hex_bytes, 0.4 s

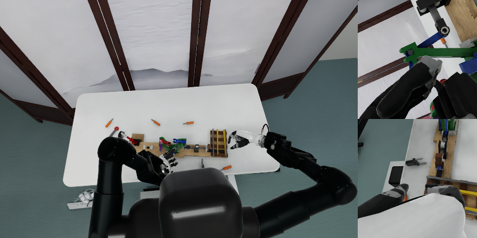R 251 995 378, -71 63 -31, -20 24 95, 25, tips -18 139 186, -14 180 189, -25 143 149, -46 148 144, -68 151 138. L -20 1018 376, 42 10 90, -40 91 9, 20, tips 44 121 189, 45 182 194, 49 130 149, 69 135 140, 89 138 130. Camera 1143, 0 88 47, 100 0 0

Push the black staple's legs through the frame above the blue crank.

8197D891B7ABAC7A51C6D8008008008008008008008008008008008008008008007FD8067FE7FA7FC7FCB94800800800800800800800800800800800800800800800
